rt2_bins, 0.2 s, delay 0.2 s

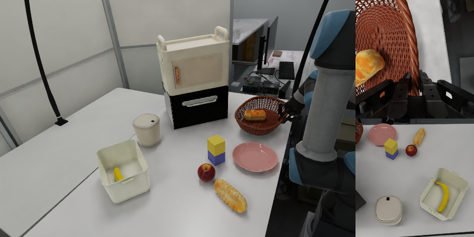R 296 -387 88, 40 -7 -91, -90 14 -41, 10. Camera 170 690 758, 51 -68 -53, -83 -55 -10

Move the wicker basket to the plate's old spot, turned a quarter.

0 129 128 129 128 128 129 255
